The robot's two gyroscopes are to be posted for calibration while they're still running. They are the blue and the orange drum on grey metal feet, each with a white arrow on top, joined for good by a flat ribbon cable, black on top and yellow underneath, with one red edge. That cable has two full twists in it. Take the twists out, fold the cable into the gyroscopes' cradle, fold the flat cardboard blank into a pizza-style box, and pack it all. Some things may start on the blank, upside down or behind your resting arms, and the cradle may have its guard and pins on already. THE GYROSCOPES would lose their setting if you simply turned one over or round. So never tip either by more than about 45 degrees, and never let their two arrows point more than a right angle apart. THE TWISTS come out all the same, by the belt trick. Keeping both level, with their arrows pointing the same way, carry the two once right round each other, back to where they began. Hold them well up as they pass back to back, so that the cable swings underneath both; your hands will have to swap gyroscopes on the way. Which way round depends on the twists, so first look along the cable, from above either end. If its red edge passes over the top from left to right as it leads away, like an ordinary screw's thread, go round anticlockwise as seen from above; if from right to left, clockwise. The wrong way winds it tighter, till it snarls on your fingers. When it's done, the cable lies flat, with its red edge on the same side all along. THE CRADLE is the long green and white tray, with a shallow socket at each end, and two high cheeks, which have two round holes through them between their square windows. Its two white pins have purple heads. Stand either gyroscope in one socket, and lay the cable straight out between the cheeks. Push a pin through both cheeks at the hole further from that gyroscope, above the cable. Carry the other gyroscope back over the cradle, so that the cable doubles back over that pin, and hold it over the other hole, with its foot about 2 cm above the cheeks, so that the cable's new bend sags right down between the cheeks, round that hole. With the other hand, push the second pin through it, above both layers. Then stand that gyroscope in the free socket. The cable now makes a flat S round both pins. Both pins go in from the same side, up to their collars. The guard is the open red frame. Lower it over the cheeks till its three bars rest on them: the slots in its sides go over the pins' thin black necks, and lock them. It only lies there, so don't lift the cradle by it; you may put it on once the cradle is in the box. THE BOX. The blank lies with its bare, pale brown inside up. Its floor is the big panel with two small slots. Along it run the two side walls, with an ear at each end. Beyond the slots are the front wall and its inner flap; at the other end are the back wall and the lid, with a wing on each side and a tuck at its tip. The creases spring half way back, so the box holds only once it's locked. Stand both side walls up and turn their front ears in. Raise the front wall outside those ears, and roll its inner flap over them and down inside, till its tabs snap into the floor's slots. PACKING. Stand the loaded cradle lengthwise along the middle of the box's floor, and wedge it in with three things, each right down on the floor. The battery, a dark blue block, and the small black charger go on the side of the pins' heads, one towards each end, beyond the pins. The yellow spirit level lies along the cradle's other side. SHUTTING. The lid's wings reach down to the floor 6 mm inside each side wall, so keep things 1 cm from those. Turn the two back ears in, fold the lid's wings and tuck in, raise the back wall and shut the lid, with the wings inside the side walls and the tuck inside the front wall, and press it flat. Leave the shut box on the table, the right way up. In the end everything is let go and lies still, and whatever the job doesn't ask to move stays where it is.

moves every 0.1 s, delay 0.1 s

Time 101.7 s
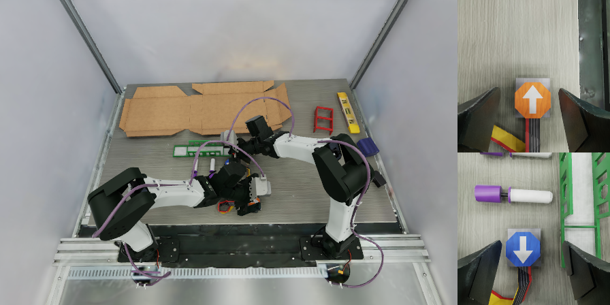C560 R499701356419558502500498600072 L527701315582558500500500400071

R500505491495499500500 L496505497
R500505491495499500500 L496505497
R500505490495499500500 L496505497
R500505490496499500500 L496505496
R500505491496499500500 L496505496
R501505491496499500500 L496505497
R501505491495499500500 L497504497
R500505490495499500500 L498503498
R501505490495499500500 L498503498
R501505490495499500500 L498503498
R501505490495499500500 L498503498
R501505490495499500500 L498503498
R500505490495499500500 L498503498
R500504491496499500500 L498503498
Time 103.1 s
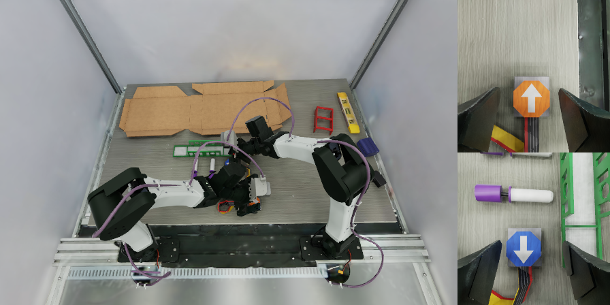C560 R500702356419559501501499600072 L526702315581558500500500400071

R499502493497499500500 L499502498
R499502493497499500500
R499502493497499500500
R499502494
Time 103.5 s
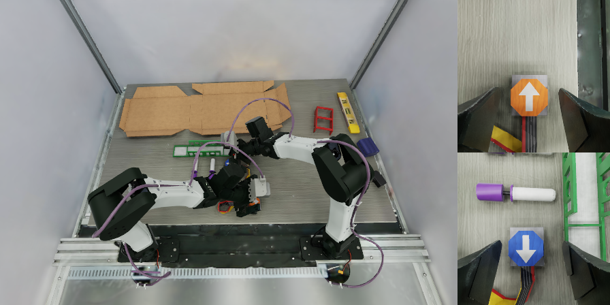C560 R500702355419559501501500600072 L526702314581558500500499400071

R500502494
R500501494
R500501494
R500501494
R500502494
R500501494
R500501494
R499501495
R499501494
R499501495
R500501495
R500501495
R500501495
R500501495
R500501495
R500501495
R500501495
R500501496
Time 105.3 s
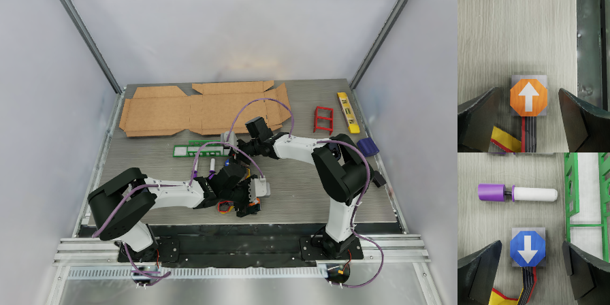C560 R500702355419559500501501600072 L526703314581558500500499400071

R500501497
hold
hold
hold
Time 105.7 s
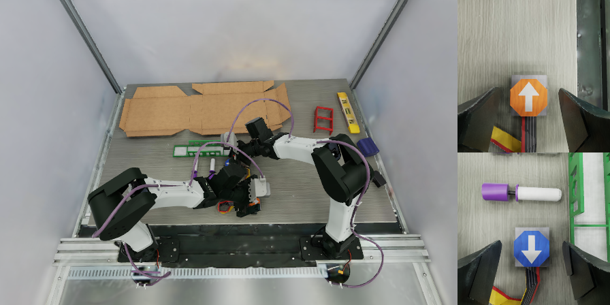C560 R500703354419559499500502600072 L526703314581558500500499400071

hold
R500500501500500500460 L499500501500500500460
R500500501500500500460 L499500501500500500460
R500500501501500500460 L499500500500500500460
R500500502501500500463 L500500500500500500463
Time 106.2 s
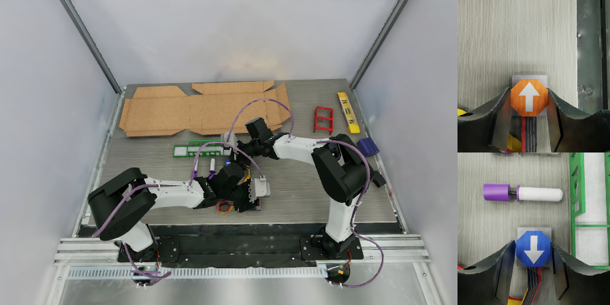C560 R500703353419559499500502600038 L526703314581558500500499400038

R500500502501500500463 L500500500500500500463
R500500502501500500463 L499500500500500500463
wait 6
R501480501 L497480500
R503460500 L495461500
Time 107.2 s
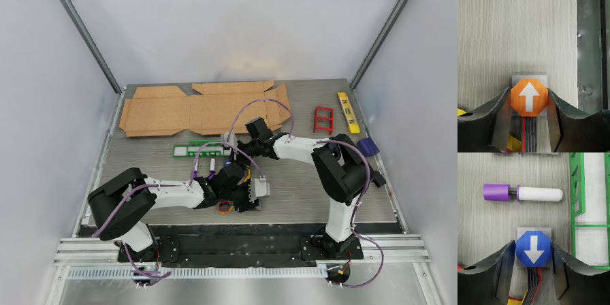C560 R500703353419559498500502600038 L526703314581558500500499400038

R507442499 L490443500500499500490
R510425500 L491426503
R506429505506500504490 L499434507503499495490
R512427507508500505490 L492436507503499495490
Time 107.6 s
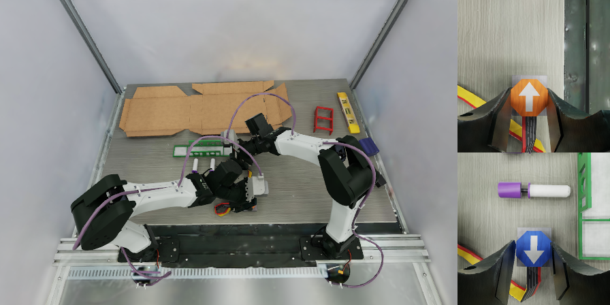C560 R502693351422562495500508600038 L522690312580561499500497400038

R521431506507500504490 L482441507502499497490
R533430504505500504490 L470438507
R538423502506499505490 L466428508503501495490
R527434500507498506490 L478439505504503494490
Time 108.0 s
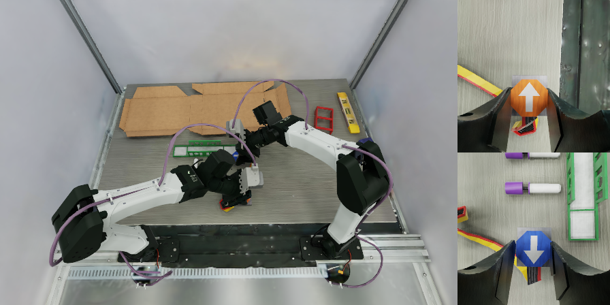C560 R510681352422563497503508600038 L514679315578563502505496400038

R527437491506496506490 L477444505503505494490
R528441483505496506490 L474448507502506496490
R533441472504496505490 L469447516501506496490
R537437467506497506490 L466441528503505494490
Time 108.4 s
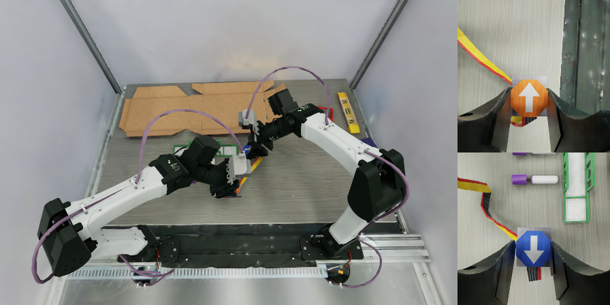C560 R521669349423563497503508600038 L503668321578563504508496400038

R528442458507497507490 L474446531504506493490
R519450452507496507490 L483458530503508494490
R511464456505496506490 L492472523501509496490
R504480454502497504490 L501482525500509496490
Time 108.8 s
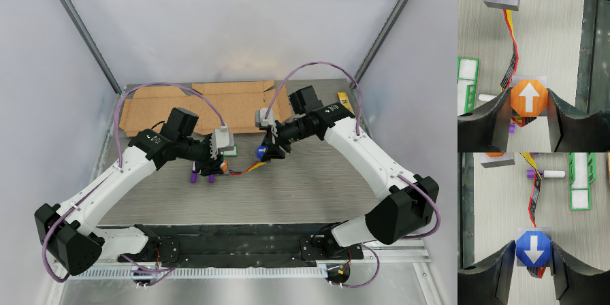C560 R528658339421561500502503600038 L497659333578562505508498400038

R496490454501498504490 L507483529501508495490
R492493457501498504490 L510481529503507493490
R484494463503500504490 L518485530504506493490
R478496473505502504490 L524488528504505493490
